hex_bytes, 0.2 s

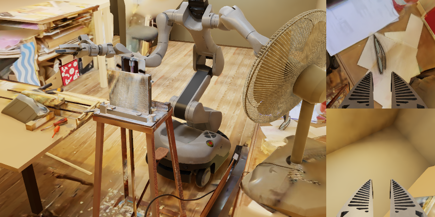R -585 499 1712, -71 -21 -68, -63 62 46, 48. L 591 754 1369, 25 97 2, 62 -14 -77, 51. Base. Camera 825, 0 46 89, 100 0 0

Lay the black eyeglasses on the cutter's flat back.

8008008008008008009759598178788638336EA92F800800800
